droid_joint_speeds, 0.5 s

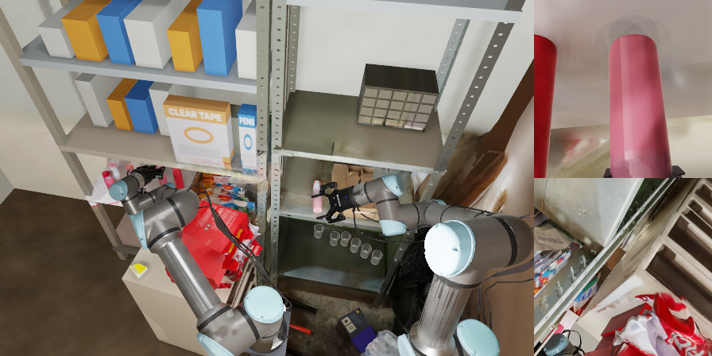R joints 109 -77 121 -159 -42 -94, 411 184 184, 3 79 -61, -82 -33 -47, 76. L joints 138 -17 55 -177 -139 33, 665 933 6, 89 -14 -43, 15 99 0, 35. Camera -478 212 1297, 67 12 -74, 17 -98 0

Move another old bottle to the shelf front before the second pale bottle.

[0.00, 0.00, 0.00, 0.00, 0.00, 0.00, 0.13, 0.23, -0.13, 0.02, 0.16, -0.27, 0.23, 0.79]
